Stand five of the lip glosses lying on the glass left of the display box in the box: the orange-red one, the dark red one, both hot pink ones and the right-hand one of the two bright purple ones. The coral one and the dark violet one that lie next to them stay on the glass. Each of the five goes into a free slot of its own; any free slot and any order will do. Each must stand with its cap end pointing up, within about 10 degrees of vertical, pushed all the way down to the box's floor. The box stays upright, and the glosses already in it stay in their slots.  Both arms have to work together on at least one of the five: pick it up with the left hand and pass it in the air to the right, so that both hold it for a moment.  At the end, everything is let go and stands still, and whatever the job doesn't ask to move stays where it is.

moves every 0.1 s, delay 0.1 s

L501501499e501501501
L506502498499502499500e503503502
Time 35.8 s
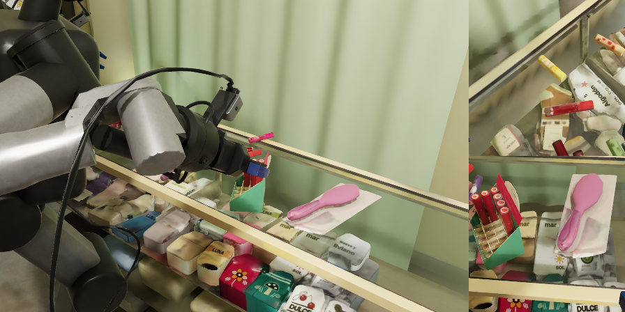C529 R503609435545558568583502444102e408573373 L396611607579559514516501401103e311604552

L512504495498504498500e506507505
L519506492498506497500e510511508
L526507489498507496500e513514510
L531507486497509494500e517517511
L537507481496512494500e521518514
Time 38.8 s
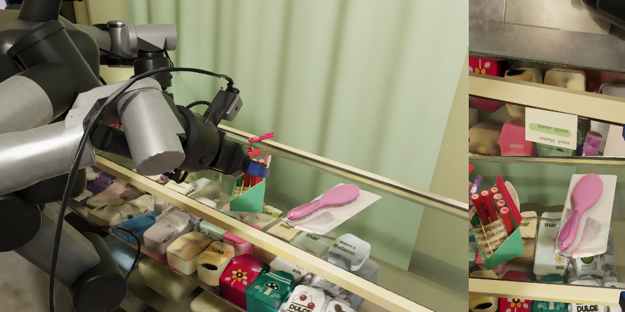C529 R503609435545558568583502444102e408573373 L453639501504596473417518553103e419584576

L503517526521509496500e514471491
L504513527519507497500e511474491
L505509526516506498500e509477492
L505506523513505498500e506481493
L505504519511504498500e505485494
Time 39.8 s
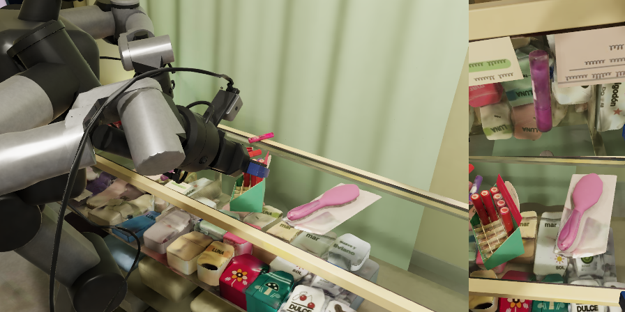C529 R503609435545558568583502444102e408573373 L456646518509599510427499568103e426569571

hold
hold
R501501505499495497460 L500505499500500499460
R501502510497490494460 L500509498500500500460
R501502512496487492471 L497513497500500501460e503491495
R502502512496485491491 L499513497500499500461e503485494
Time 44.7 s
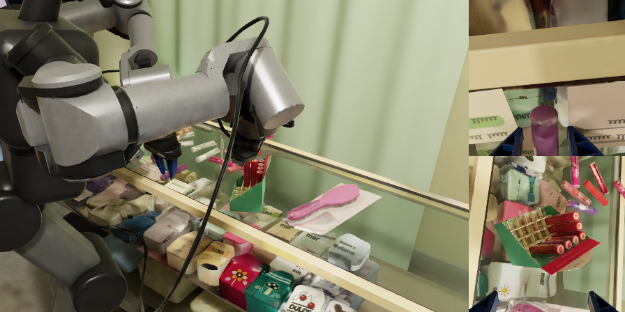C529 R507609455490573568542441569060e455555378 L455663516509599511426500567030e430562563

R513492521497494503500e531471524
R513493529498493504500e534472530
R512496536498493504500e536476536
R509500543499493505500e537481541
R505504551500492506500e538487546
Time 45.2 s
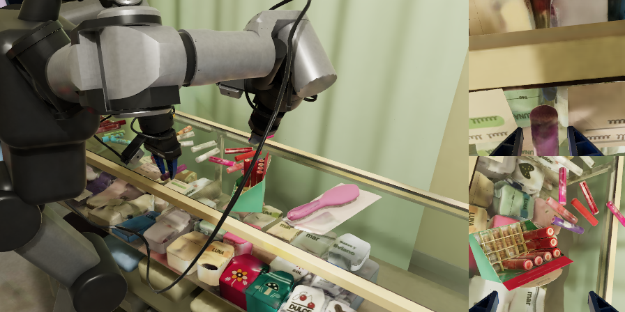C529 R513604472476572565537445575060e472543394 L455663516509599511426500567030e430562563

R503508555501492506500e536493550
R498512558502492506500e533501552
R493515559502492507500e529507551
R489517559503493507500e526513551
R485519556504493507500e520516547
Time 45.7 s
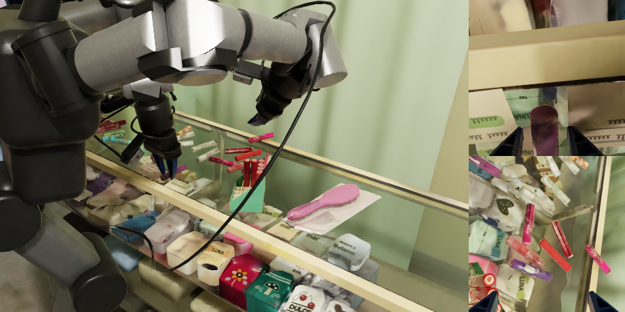C529 R511609503459565564533445577060e487543418 L455663516509599511426500567030e430562563

R484518550504494507500e516518542
R483517544504496507500e511519537
R484514535503497506500e507516529
R488511525502498504500e505513521
R493506515502498502500e502508512
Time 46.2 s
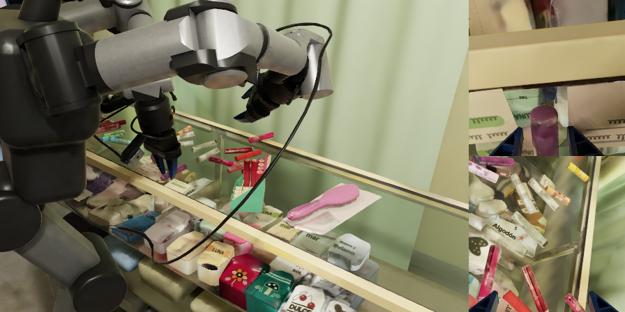C529 R503616524448555565533443575060e493550435 L455663516509599511426500567030e430562563

R498503506e501504505
hold
hold
hold
hold
L500500500500500500470
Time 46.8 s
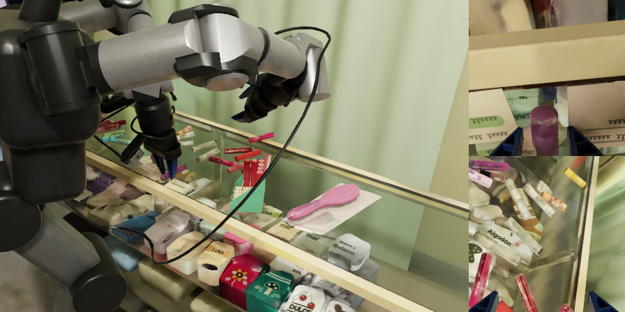C529 R503617525447554565533442575060e494552437 L455663516509599511426500567030e430561563

L500500500500500500470
L500500500500500500485
L500499500500500500485
L500488500500504498485
L501476500501509496490
L507474502501514494490
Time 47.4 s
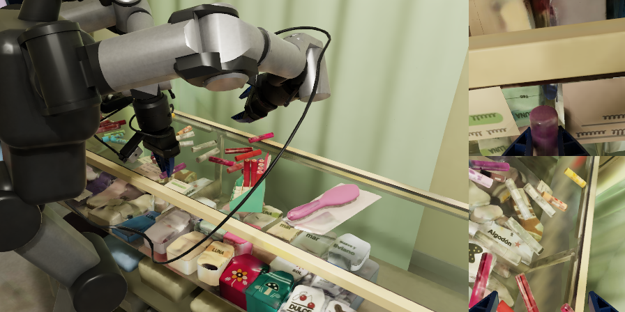C529 R503617525447554565533442575060e494552437 L455658516512599510430501572016e429559565

L511478504501517493490
L514482507501517493490
L516484508502517492490
L518486509502517492490
L517487509501517493490
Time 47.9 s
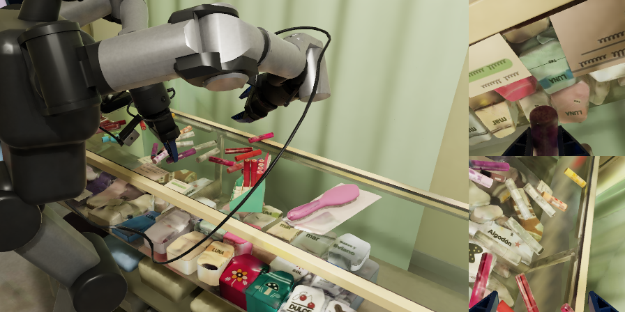C529 R503617525447554565533442575060e494552437 L462650519527596506457507590016e424552571

L517488510501517493490
L516488510502517493490
L516488510502517493490
L517487510501517493490
L517488510501516493490
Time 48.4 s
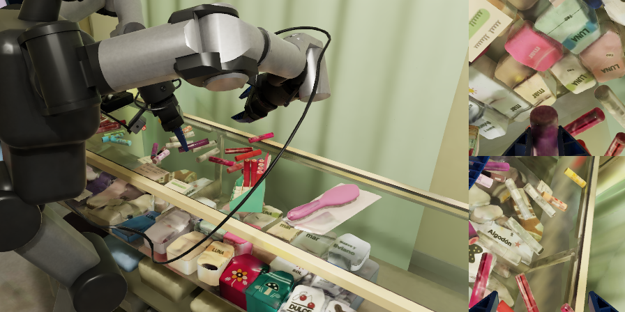C529 R503617525447554565533442575060e494552437 L470644524540592497489508599015e416549578

L517488510501516492490
L517488510502516492490e483503517
L516489511502516493490e483504516
L517488509500516493490
L517488511500516493490
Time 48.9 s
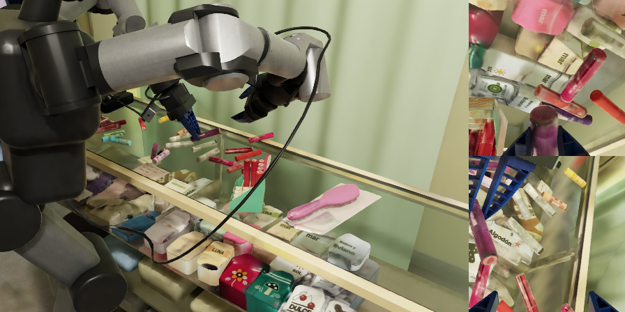C529 R503617525447554565533442575060e494552437 L479637528549586484522505597015e408549586

L517489512501516494490
L517488511502516493490
L518486511501515492490e490505508
L517487511501516493490e491509509
L518488510500515493490
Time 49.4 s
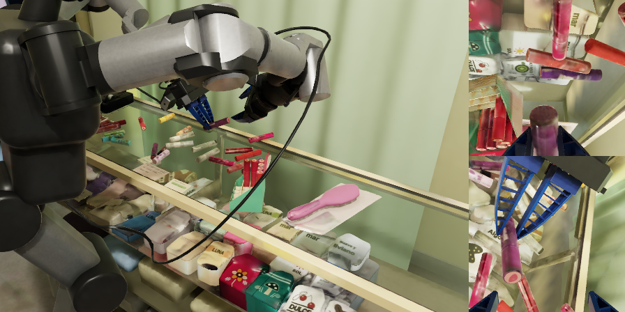C529 R503617525447554565533442575060e494552437 L487632532552580470553498585015e402549590

L518487509500515493490
L516489507500514494490
L514489504500513495490
L512490496500509496490
L513489490499505497490
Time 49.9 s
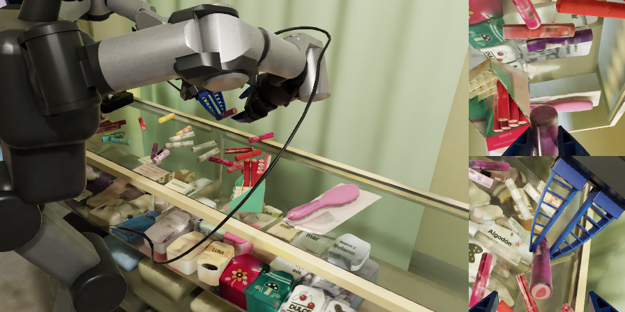C529 R503617525447554565533442575060e494552437 L494626535551575458571490570015e401555592

L510490488500503499490
L509491489
L505493492
L502496497
hold
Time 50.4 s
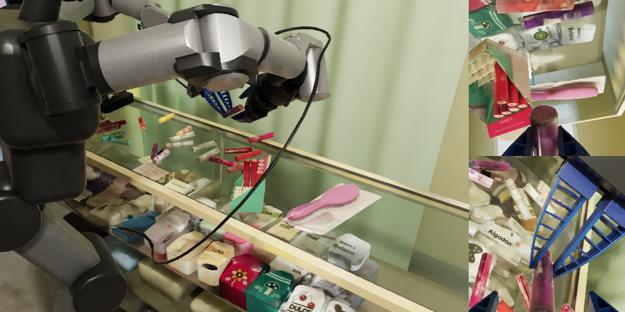C529 R503617525447554565533442575060e494552437 L497623531551575457573490568015e404556591

L501498499
L501498499
L501498499
L501498499
L501498499
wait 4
R499500500500500500460
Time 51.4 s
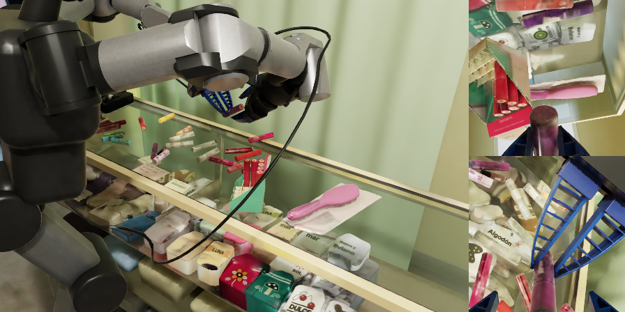C529 R503617525447554565533442575060e494552437 L497623531551575457573489568015e404555590

R499499500500500500460
R500499500500501500460
R501499500500501500473
R500499500500500500484
R500499500500500500484
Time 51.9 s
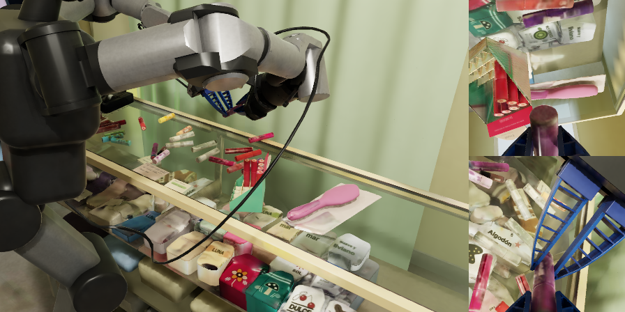C529 R502617525447554565533443575016e494552437 L497623531551575457573489568015e404555591

R500499500500500500485
hold
R500498500 L500500500500500500515
R500497500 L500499500500500500515
R507491492 L496491504500500500512
R513486484 L491483507
R513492484498501497490 L497491511500496500500
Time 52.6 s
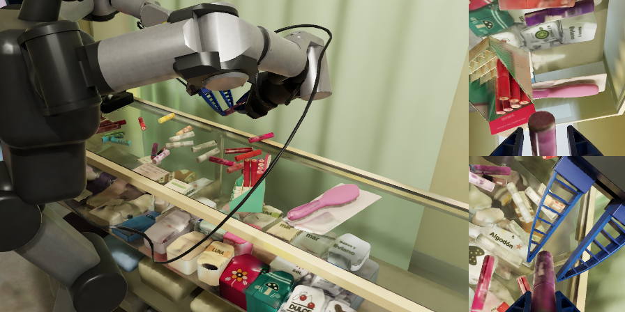C529 R504614522446554565533443575016e494551436 L495620532551575457573490568029e404554591

R505501487496501495490 L504503511500492501500
R500503489496500496490 L506509511500490502500
R500503488496500496490 L506509509499491502500
R501504488496501495490 L506509509499491502500
R500503489497501495490 L506509510500490502500
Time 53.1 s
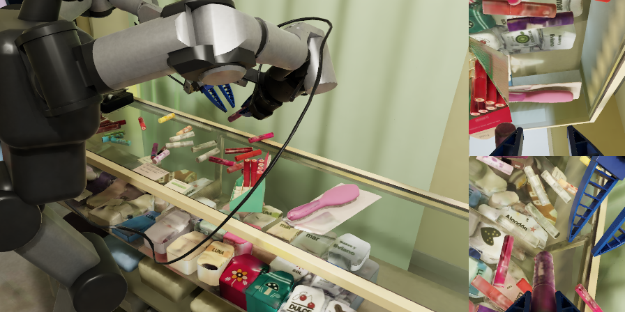C529 R506616516452563561530446579016e492547432 L499622538555576465561493579029e403552590

R499503488496500496490 L506508510500491501500
R499504488496500496490 L506509509500491501500
R500504489496501495490 L506510510500491502500
R500503488496501495490 L506509509500491502500
R500503488496500496490 L507509510500490502500
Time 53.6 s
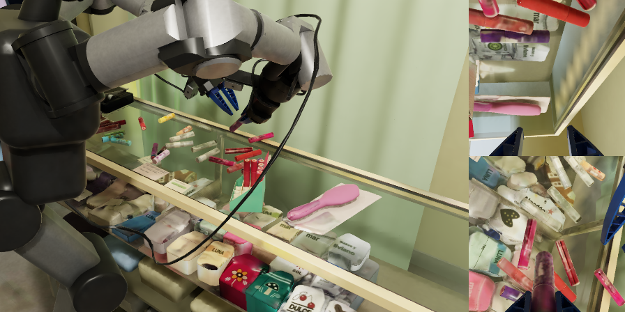C529 R505618509458571556526450583016e490542427 L502626543558577474546495589029e405550588

R500503489496500496490 L506508510500491502500
R500504489496500495490 L506508510500491501500e505508499
R500503488497500495490 L507509511500490501500e505510500
R500503488497501496490 L506510508499491502500
R500504489496501496490 L506509509499491502500
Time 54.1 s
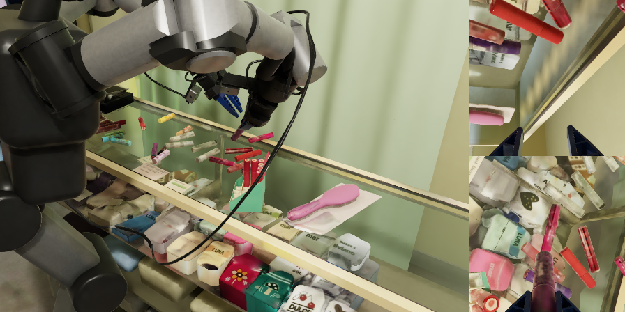C529 R506621503464578551523455586016e488539423 L506630548560579484530497595029e408551587

R499504489496500495490 L505510511500490502500
R499503489496500495490 L505511511500490502500
R499503489496500496490 L506509509500491502500e507510497
R500504489496500496490 L506509510500490502500e507511497
R500504489497501496490 L506510509499490502500
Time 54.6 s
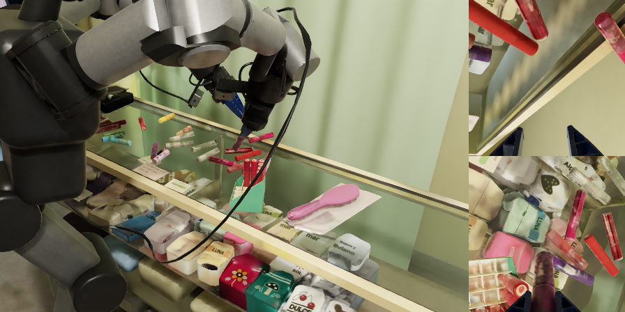C529 R506624497471585544520460590016e485536420 L509634553559580495511498599029e412554584

R500505489497501496490 L506510509499491502500
R499506489496500496490 L506510510499490502500
R499507491497500496490 L505510510500490502500
R499508493498500496490 L505511510500491502500
R499510493497500497490 L506511511499491502500
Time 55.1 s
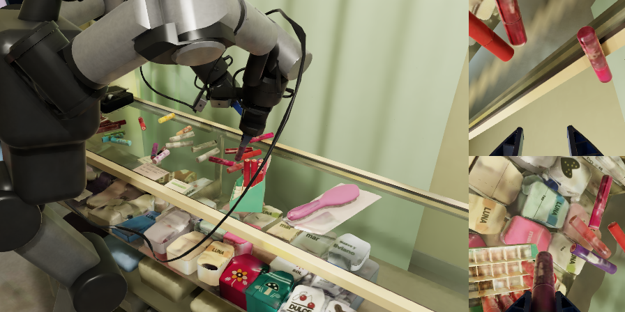C529 R506627492478589539518464592016e484534417 L513638558557582504494499600029e417557581

R499510494497500498490 L505511511499490502500
R499510496 L504510510500490502500
R499510498 L504509508500492502500
R499511499499500499490 L504508508500492502500e507511494
R499510499 L503508507499493502500e506511495
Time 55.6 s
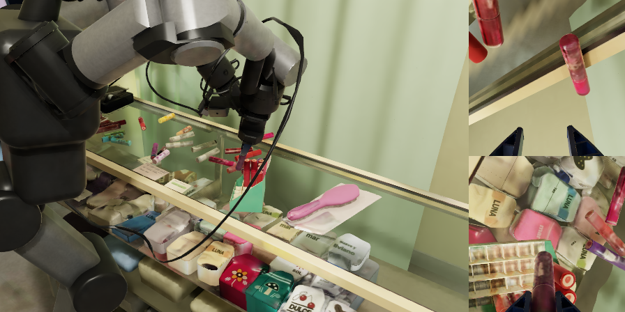C529 R506632490480591536517467593016e484535417 L516642563553584513478499598029e421560577

R498508499 L503507505499494501500
R499508499 L503507506499494501500
R499507500 L503507505500495502500
R499507500 L502506505500495502500
R500506501 L502505504500496501500
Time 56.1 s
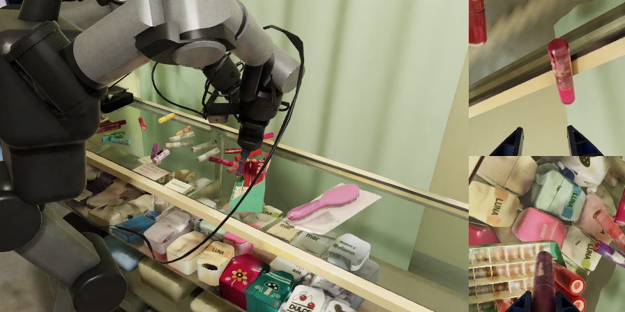C529 R505636490480591536517467593016e485535418 L518645565550585517469499595029e423563574

R499505501 L501505505499496501500
R500504501 L500505503499497501500
R500504500 L500504503500497500500
R500504500 L501504502500497500500
R500503501 L500505503500497501500
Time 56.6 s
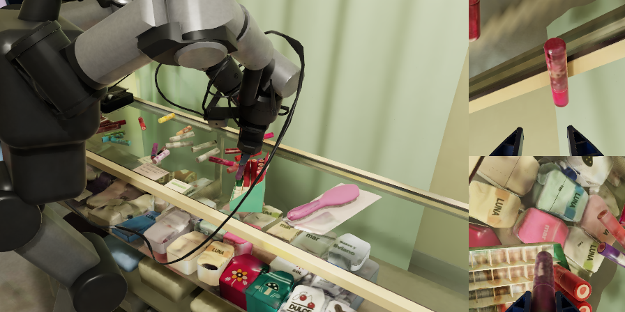C529 R505638490480591536517467593016e485536419 L519646567549585519463500593029e425564572

R500502501 L500505503
R500502501 L500504503500498501500
R500503501 L500504503500497501500
R500503502 L501504502499497501500
R500503501 L501504502
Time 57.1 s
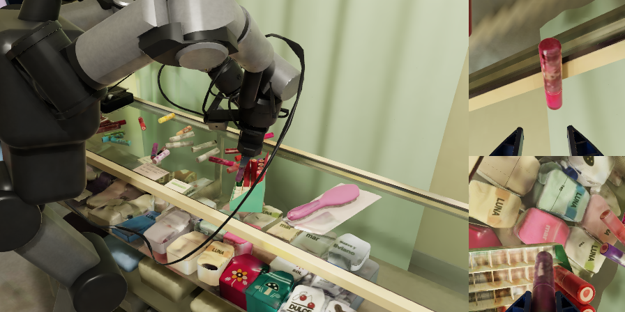C529 R505640491480591536517467593016e486537420 L520647568547586521459500591029e426565571

R500502501 L500504503500498501500
R500503501 L500504502500497501500
R500503501 L500504502
R500503501 L500504502499497500500
R500502501 L500504502
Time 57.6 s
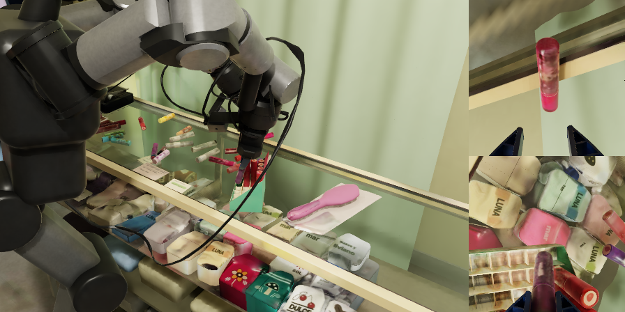C529 R505641491480591536517467593016e486537420 L520648570545586522456500590029e427566569

L500503501
L499502501
L499502500
L499502499
L499502500
L499502500
L499502500
L499502500
L499502500
hold
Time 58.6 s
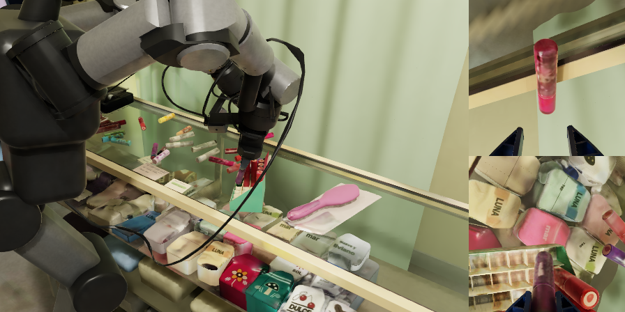C529 R505641491480591536517467593016e486537421 L520648570545586523455500589029e427567569

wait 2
R499501500 L500502500
R498503499 L499503500
R499505498 L499505500
R500506498 L499505500501501501500
R501505498499500497490 L499504500
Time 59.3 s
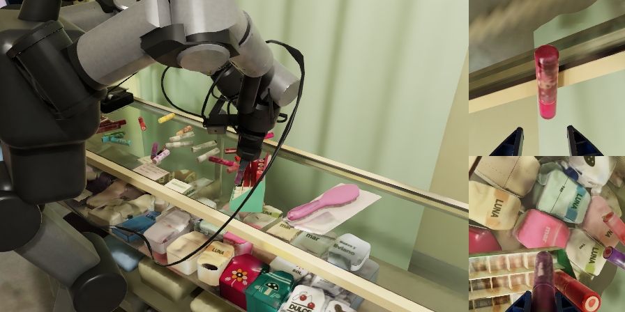C529 R505643491480591536517467593016e486537420 L520650570545586522455500590029e427568569

R502503498499501495490 L499503500
R497502500500501494490 L499505501
R496503500500501493490 L499507501
R494504500499501493490 L499508501500501500500
R493504500499501493490 L499507500
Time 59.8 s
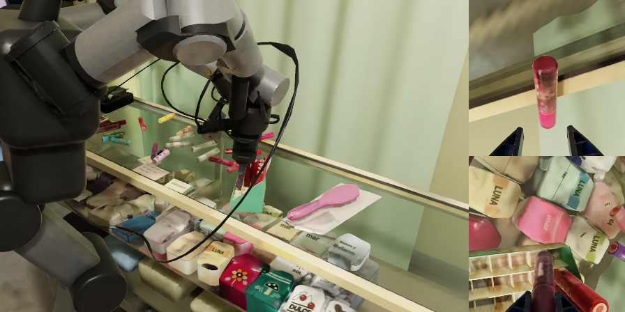C529 R504645491491593536516466593016e485534421 L520652570545587522456500590029e427569569

R494502497498500495490 L499506501
R496501494497500496490 L499506501
R499500498494500498490 L499506500500501500500
R499500502491500500490 L499506500
R501500506491500499490 L499506501
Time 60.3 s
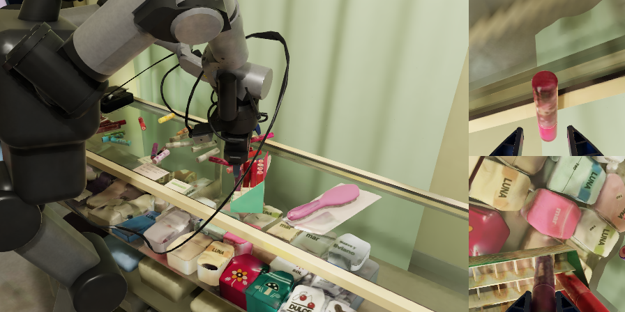C529 R502646490496596528515473595016e483529428 L519655570545587521457500590029e427571569

R502500506491499499490 L499506501
R502500506492499499490 L500506500
R502500506493500499490 L500506500
R501500505494500499490 L500505501
R501500505495500498490 L500505501
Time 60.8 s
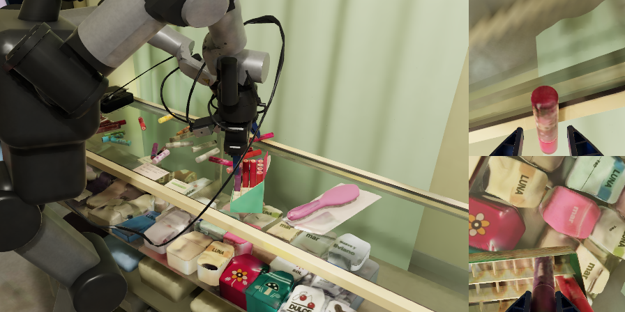C529 R502646493497599514514486598016e483526441 L519658570545587521457500590029e427572569

R501500505495500498490 L500504500
R501500505495500499490 L500504500
R501499505496500499490 L500504501
R501500502 L500503501
R501500502497500499490 L500503501
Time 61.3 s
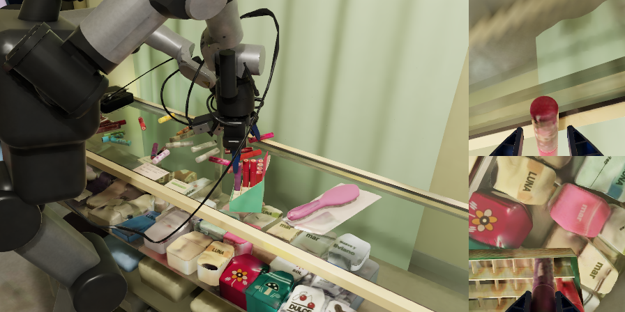C529 R502647495499600507513493599016e482526449 L519660570545587521457500590029e428573568

R502500503497500499490 L500503500
R501500504497500499490e503506504 L500503500
R501500503496501499490e504507503 L500503500
R500500504497501500490 L500503500e499506501
R501500503498500500490 L500503501e499506501
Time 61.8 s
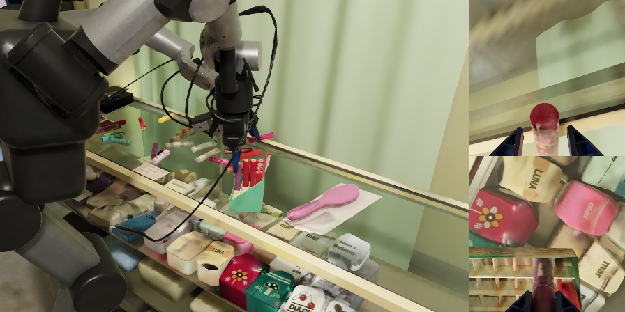C529 R502647496500600501514499599016e483528452 L519661570545586522457500590029e428574568

L500502500
R501501500 L500501500
R501502500
R501502500e505506495
R501502500e506507493
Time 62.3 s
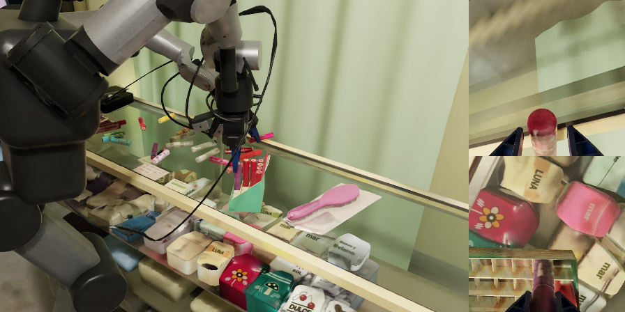C529 R502647497500600500513500599016e483528453 L519662570545587522457500590029e427575568

R501503499
R501503499
R500500500
hold
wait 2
R500500500500500500514 L500500500500500500471
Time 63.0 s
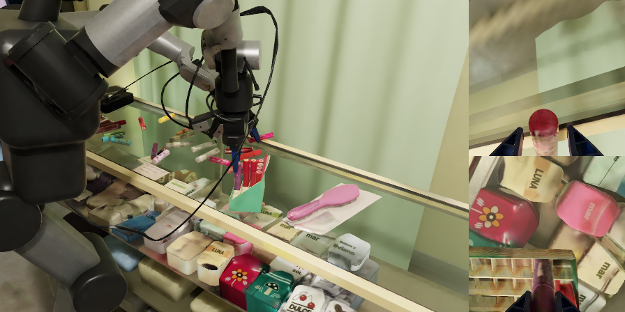C529 R502647497500600500513500599016e484530451 L519662570545587522457500590029e427576568

R500500500500500500512 L500500500500500500471
R500500500500500500510 L500500500500500500484
R500499500 L500499500500500500485
R500486500503500503500 L500483500500505498485
R500472500506500505500e503498466 L500466500500509497490
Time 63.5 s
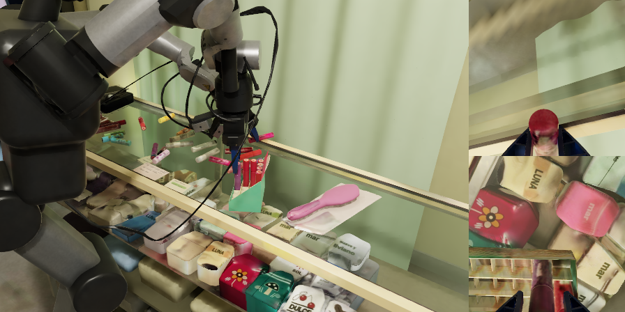C529 R501646496497600501512499599027e485530448 L519660569546587520460500592015e426574570

R503472504511501507500e505504459 L499464496501513495490
R503480507513501510500 L496473488501517494490
R504483506513502511500 L490478480501519494490
R505481508513502510500 L488475479500518493490
R505480509513501510500 L487474475500518494490
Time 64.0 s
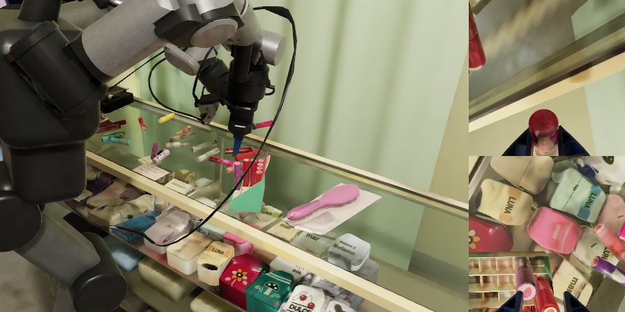C529 R501634500481596522514480597027e487534433 L515646562559581505488502599015e417565581

R506480509513501510500 L487474476501517494490
R506481508512502510500 L488473475501518493490
R506481508512502511500 L487474475501518493490
R506481508513501511500 L487474476500517494490
R506482508513501510500 L488474475500518494490
